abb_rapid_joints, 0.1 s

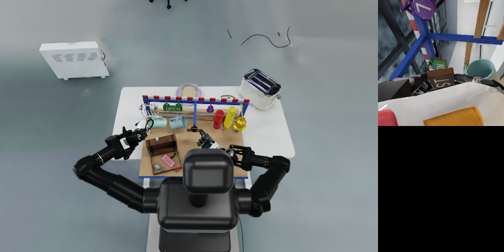R joints 60 -33 9 109 75 -20 26, 439 -25 205, 83 45 33, 30 13 -94, 38, tips -45 115 189, -51 179 199, -51 123 149, -71 125 142, -93 128 136. L joints -101 67 14 -111 126 -41 -8, 388 347 210, -14 49 -86, 87 -35 -34, 60, tips -1 124 173, 2 204 183, 17 140 131, 32 150 122, 53 158 115. Camera -172 33 1299, 51 1 -86, 3 -100 0
T_ROB_R: MoveAbsJ [60.4,-33.1,8.5,108.6,74.8,-19.8,26.5], vmax, fine, tool0;
T_ROB_R: g_MoveTo 37.7;
T_ROB_R: Set_thumb [-44.6,114.7,188.6];
T_ROB_R: Set_index [-51.1,179.4,198.9];
T_ROB_R: Set_middle [-51.1,123.1,148.6];
T_ROB_R: Set_ring [-71.4,124.5,142.0];
T_ROB_R: Set_little [-92.7,128.1,135.8];
T_ROB_L: MoveAbsJ [-101.2,66.6,14.4,-111.0,126.2,-41.0,-7.5], vmax, fine, tool0;
T_ROB_L: g_MoveTo 59.5;
T_ROB_L: Set_thumb [-0.9,124.3,173.5];
T_ROB_L: Set_index [1.8,204.5,182.9];
T_ROB_L: Set_middle [16.6,140.1,131.2];
T_ROB_L: Set_ring [31.9,149.5,121.6];
T_ROB_L: Set_little [52.6,158.4,115.1];

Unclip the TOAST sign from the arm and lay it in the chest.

T_ROB_R: MoveAbsJ [59.3,-32.2,5.1,106.8,64.7,-16.3,29.1], vmax, fine, tool0;
T_ROB_R: g_MoveTo 0.0;
T_ROB_R: Set_thumb [-44.7,114.3,188.7];
T_ROB_R: Set_index [-51.0,179.6,198.9];
T_ROB_L: g_MoveTo 64.5;
T_ROB_L: Set_thumb [-0.9,124.8,173.4];
T_ROB_L: Set_index [2.0,203.6,183.1];
T_ROB_L: Set_little [52.5,158.4,115.1];
